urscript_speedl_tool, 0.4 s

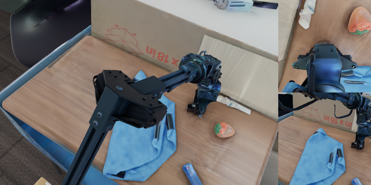R 159 556 378, 1 100 0, -15 0 -99, 26. Camera 572, 0 80 61, 100 0 0

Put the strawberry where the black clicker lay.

speedl(in_tool([0.006, 0.006, -0.067, 0.02, 0.03, -0.01]), a=5)
rq_move(2)
